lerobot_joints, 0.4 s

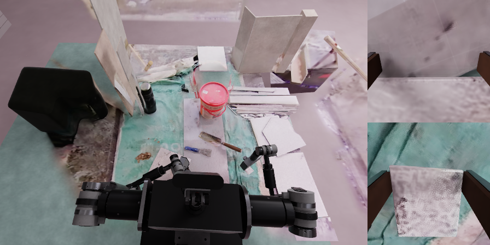R joints 113 -74 -98 -99 19 119 -25, 361 -399 85, -1 -1 -100, 59 -81 0, 52. L joints -95 -100 153 -94 -12 93 45, 298 43 25, -10 -27 -96, -94 35 0, 74. Camera -108 30 1496, 51 3 -86, 4 -100 -1
{"right_j1.pos": 112.5, "right_j2.pos": -74.4, "right_j3.pos": -98.2, "right_j4.pos": -98.7, "right_j5.pos": 19.5, "right_j6.pos": 118.7, "right_j7.pos": -24.9, "right_grip.pos": 70, "left_j1.pos": -94.7, "left_j2.pos": -100.0, "left_j3.pos": 152.9, "left_j4.pos": -93.6, "left_j5.pos": -11.9, "left_j6.pos": 92.7, "left_j7.pos": 45.0, "left_grip.pos": 100}

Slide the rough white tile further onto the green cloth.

{"right_j1.pos": 115.5, "right_j2.pos": -88.5, "right_j3.pos": -96.3, "right_j4.pos": -95.1, "right_j5.pos": 4.5, "right_j6.pos": 120.3, "right_j7.pos": 1.7, "right_grip.pos": 16, "left_j1.pos": -93.8, "left_j2.pos": -96.3, "left_j3.pos": 148.7, "left_j4.pos": -97.6, "left_j5.pos": -12.9, "left_j6.pos": 94.1, "left_j7.pos": 48.8, "left_grip.pos": 100}
